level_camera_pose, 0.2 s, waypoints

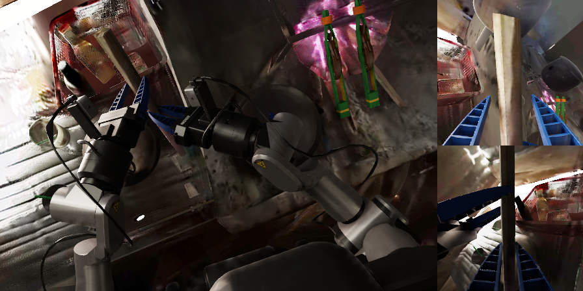R -137 809 242, -88 31 35, 46 51 73, 19. L -178 768 289, 22 22 95, 74 -67 -1, 61. Camera 1001, 0 98 20, 100 0 0
R466702311412531535546551573019 L456692322522522595574433499061

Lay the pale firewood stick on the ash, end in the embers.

R466702311412531535547551572000 L455692320522522595574433499061
